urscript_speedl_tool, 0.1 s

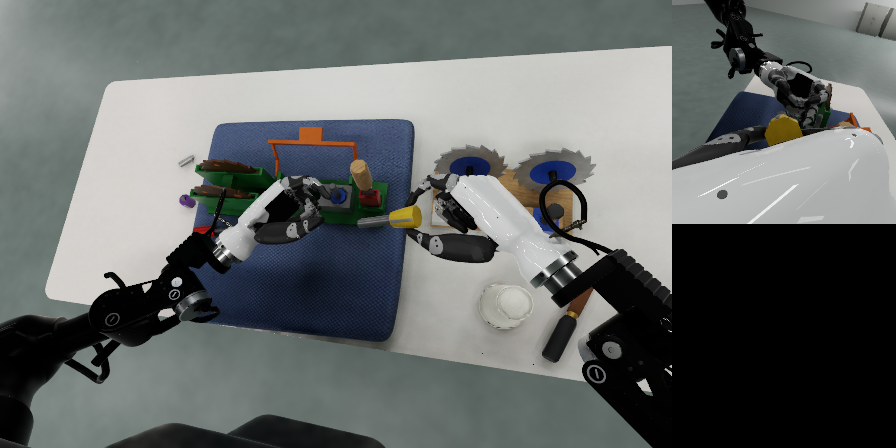R -8 479 132, -98 21 5, 1 -18 98, 24, tips -37 123 221, -31 163 205, -40 120 159, -60 125 150, -80 130 142. L -121 504 158, 89 -45 -9, 18 16 97, 29, tips 36 123 223, 32 168 208, 41 123 159, 61 128 151, 82 135 145. Camera 745, -20 95 25, 98 20 0

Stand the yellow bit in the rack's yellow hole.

speedl(in_tool([-0.019, -0.036, -0.117, 0.22, -0.67, -0.11]), a=5) # right
rq_move(255) # right
set_thumb([0.000, 0.000, 0.000]) # right
set_index([0.000, 0.000, 0.000]) # right
set_middle([0.000, 0.000, 0.000]) # right
set_ring([0.000, 0.000, 0.000]) # right
set_little([0.000, 0.000, 0.000]) # right
speedl(in_tool([0.000, 0.000, 0.000, 0.00, 0.00, 0.00]), a=5) # left
rq_move(160) # left
set_thumb([0.000, 0.000, 0.000]) # left
set_index([0.000, 0.000, 0.000]) # left
set_middle([0.000, 0.000, 0.000]) # left
set_ring([0.000, 0.000, 0.000]) # left
set_little([0.000, 0.000, 0.000]) # left
